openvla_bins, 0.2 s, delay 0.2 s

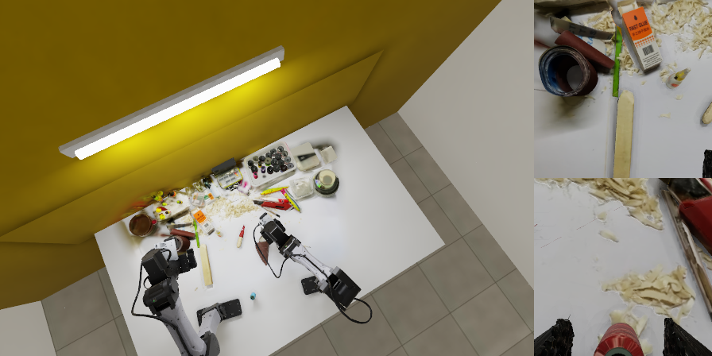R -1 228 1237, -39 -20 90, 75 -64 18, 50. L -329 290 975, -8 -17 98, 96 -26 3, 94. Camera 1314, 0 -27 -96

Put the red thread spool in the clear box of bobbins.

128 128 128 128 129 128 135 128 128 128 128 128 128 255
